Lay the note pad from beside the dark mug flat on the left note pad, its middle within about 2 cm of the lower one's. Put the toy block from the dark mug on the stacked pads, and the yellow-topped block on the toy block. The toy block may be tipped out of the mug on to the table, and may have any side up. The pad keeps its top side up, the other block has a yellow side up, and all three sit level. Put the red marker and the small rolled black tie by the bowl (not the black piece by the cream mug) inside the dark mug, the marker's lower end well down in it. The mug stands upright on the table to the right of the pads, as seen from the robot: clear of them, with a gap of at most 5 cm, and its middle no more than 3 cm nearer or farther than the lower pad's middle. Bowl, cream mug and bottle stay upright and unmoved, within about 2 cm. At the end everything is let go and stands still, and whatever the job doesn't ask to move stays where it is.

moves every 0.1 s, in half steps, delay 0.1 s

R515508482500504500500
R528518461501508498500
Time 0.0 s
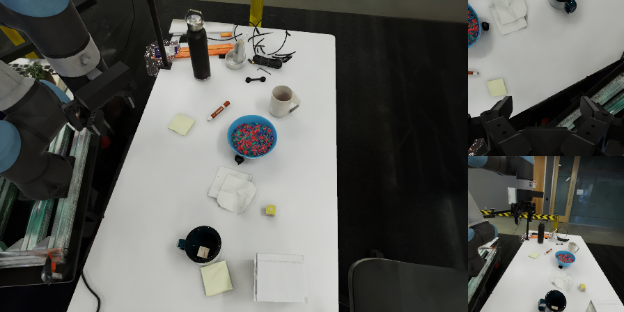C563 R433623336499600498437498422085

R552544429501514498500
R570568401501520498500
R584592383501524498500
R591610370501528498500
R595624365501530498500
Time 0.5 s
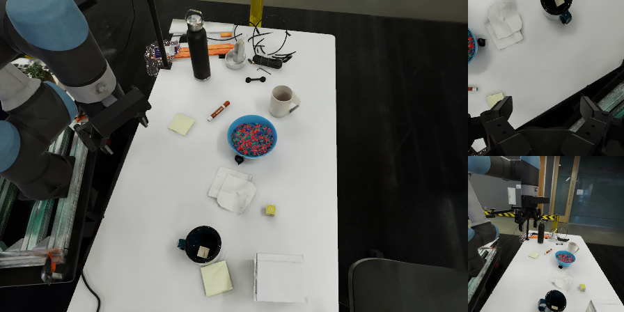C563 R441630325500600498431499427085

R595634363501530498500
R593640365500532500500
R592644367500532500500
R589646368500532500500
R589648368500532500500
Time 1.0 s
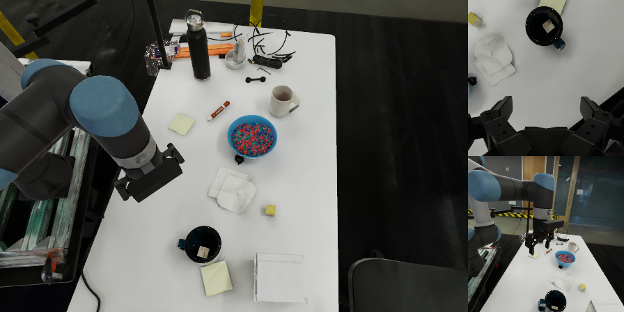C563 R456648305501600498421500439085

R589650370500532500500
R589650370500532500500
R588652372500532500500
R588654373500532500500
R584656377500530500500
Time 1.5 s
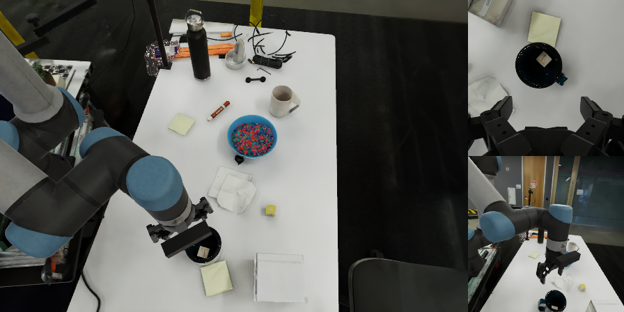C563 R472673283501600498411500454085

R581658380500530500500
R573648392498528499500
R565638404498526499500
R549614424500522500500
R537594441500518500500
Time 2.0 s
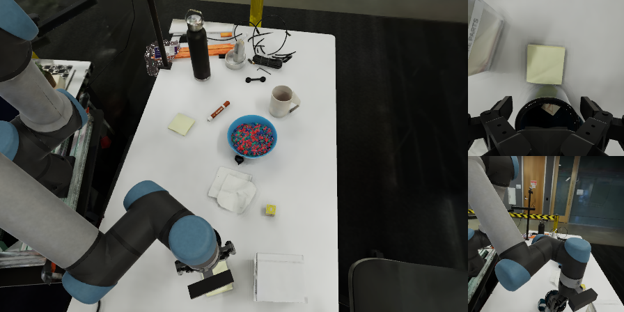C563 R483692268501600497406500466085

R524564462500512500500
R512542477500508500500
R505524487
R500514494
R499508497
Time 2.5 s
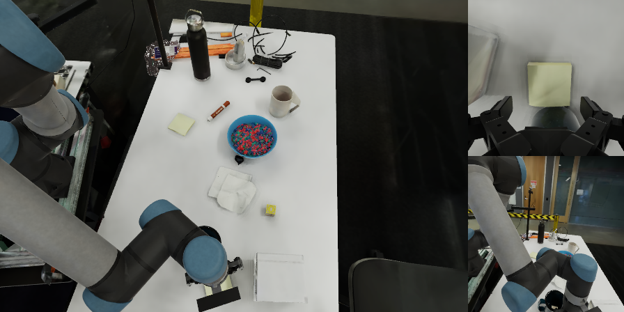C563 R487702263502600497404501472085

R498506499
R498504499
hold
hold
hold
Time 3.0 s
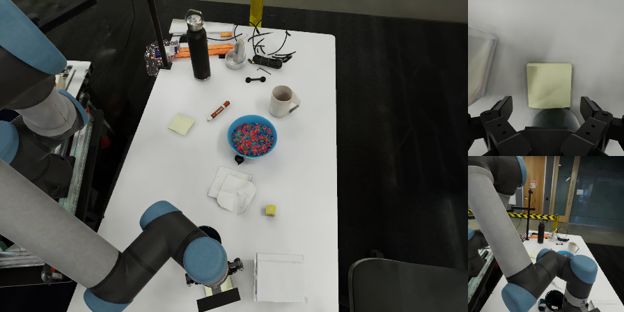C563 R486702262501600497404500473085

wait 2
R499522489
R501544479499498502500
R501574471
R503596467
R503592473
R502580482
R501556490500498500493
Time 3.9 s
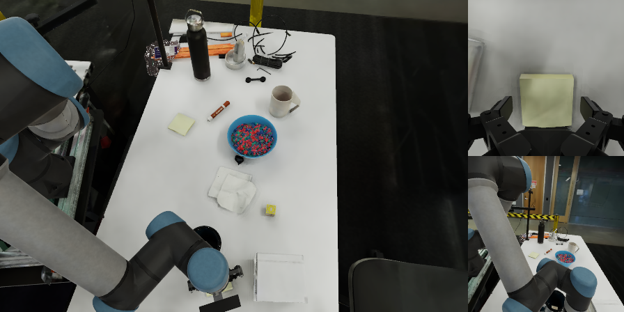C563 R486713259500600496404499472085

R499534496500498500493
R501518498500498500493
R501508498
hold
hold
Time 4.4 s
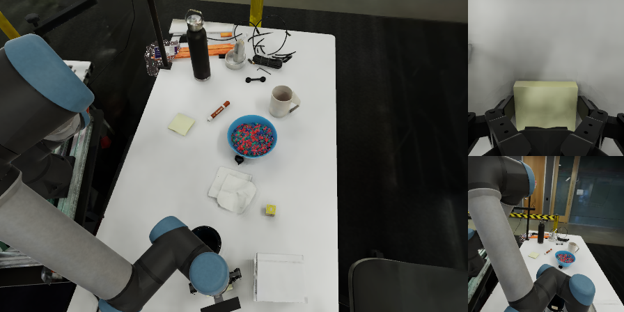C563 R486718258500600497404499472078

hold
hold
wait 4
R499498502500500500488
R499498502500500500488
R499498502500500500488
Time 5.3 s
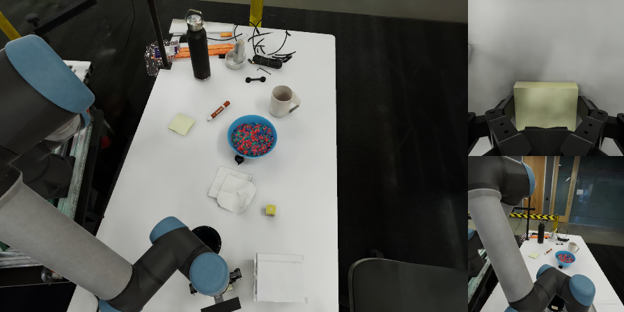C563 R487718257500600496404499471078

hold
R499496502500500500493
R499494502500500500493
R499494502500500500493
R499494502
R499496502
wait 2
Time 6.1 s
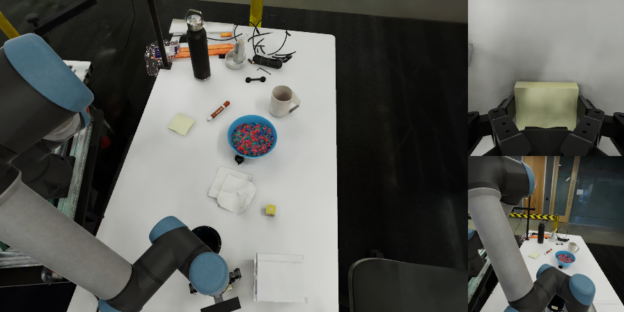C563 R486718258500600496404499471073

hold
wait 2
R500476500500500500460
R500452500
R497410509500498500490
R495376521501494498490
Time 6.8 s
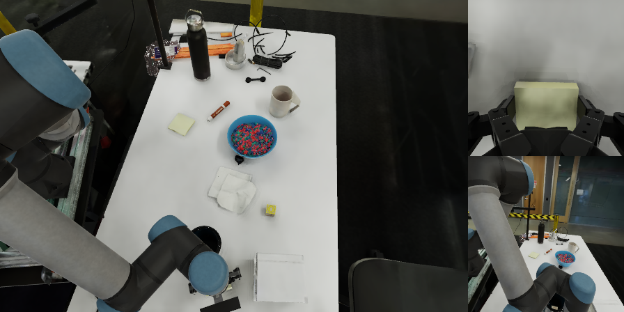C563 R486714258500600497404499471073

R486348548501488498490
R477332574500482500490
R469332604500478500490
R461334626500474500490
R454348647500472500490
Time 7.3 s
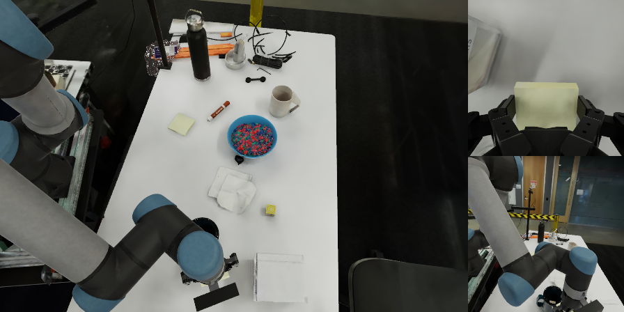C563 R483691267501600497407500464073

R448360660500470500490
R443380675500470500490
R439394684500470500490
R437414692500470500490
R435428698500470500490
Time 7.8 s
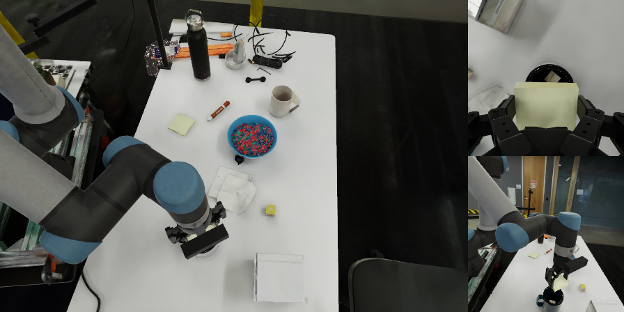C563 R475671293502600497413500451073

R433444703502472501490
R432454707502472501490
R431468709502474501490
R430478711500474500490
R430490711500474500490
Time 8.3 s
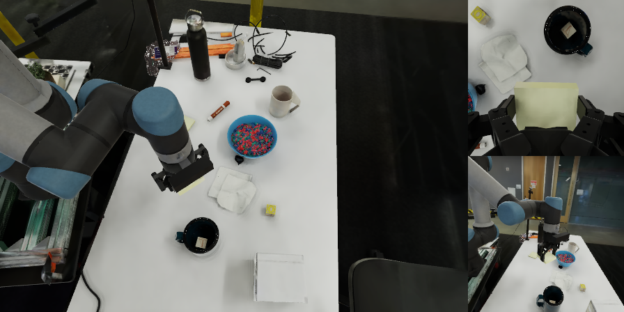C563 R467663320502600497420500440073

R428498710500474500490
R428512710500472500490
R429522708500472500490
R430540706500470500490
R431554703500470500490
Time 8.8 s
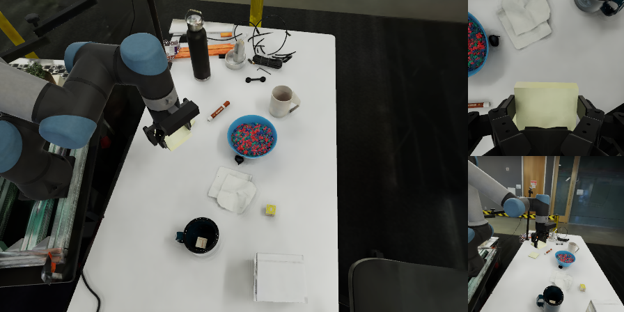C563 R455664355503600498431500428073

R434576695500470500490
R435594689500470500490
R440616676499470502490
R444634663499470502490
R453638638499474502490
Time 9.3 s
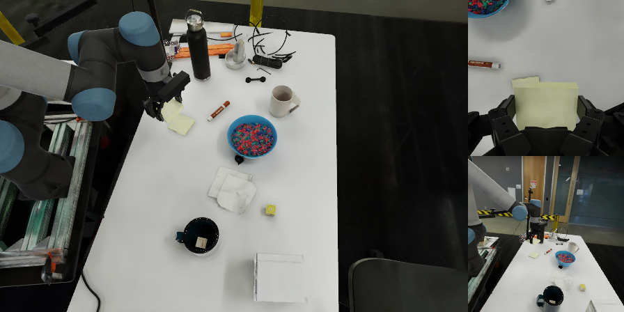C563 R446677384503600498443500418073

R459638615500476500490
R469616585500482500490
R477598562500486500490
R485568537500490500490
R490544522
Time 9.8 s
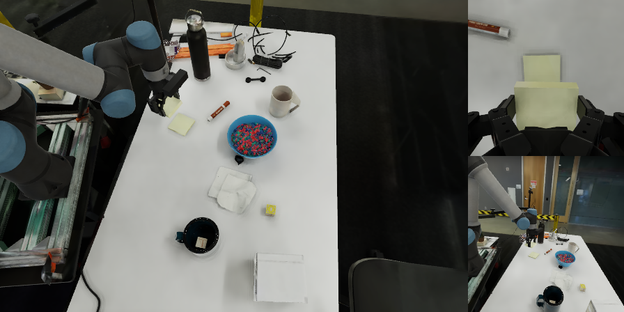C563 R442693398503600499451500413073

R494526511
R496514505
R497508503
R497506501
hold
